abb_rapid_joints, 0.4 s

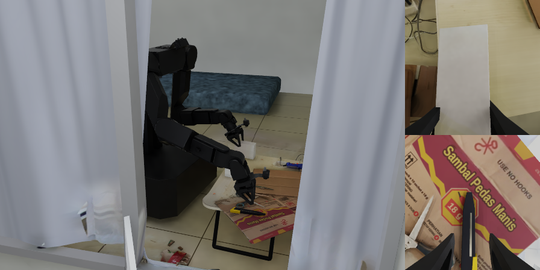R joints -46 27 21 -35 -30 21 56, 718 -384 71, 37 8 -92, 19 -98 0, 37. L joints -7 -2 -9 108 0 8 -68, 471 164 67, 55 -2 -84, -3 -100 1, 41. Torso joints 300. Base. Camera 1119 -1675 827, -40 85 -34, 90 43 0
T_ROB_R: MoveAbsJ [-46.5,26.5,21.4,-34.9,-30.0,21.4,56.2], vmax, fine, tool0;
T_ROB_R: g_MoveTo 37.0;
T_ROB_L: MoveAbsJ [-6.7,-1.9,-9.3,107.8,-0.1,8.2,-67.7], vmax, fine, tool0;
T_ROB_L: g_MoveTo 41.0;
Set_torso [300.0];
Set_base [0.0,0.0,0.0];

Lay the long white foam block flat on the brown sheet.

T_ROB_R: g_MoveTo 38.3;
T_ROB_L: MoveAbsJ [-5.7,-1.9,-9.3,111.3,-0.5,8.2,-71.2], vmax, fine, tool0;
T_ROB_L: g_MoveTo 39.2;
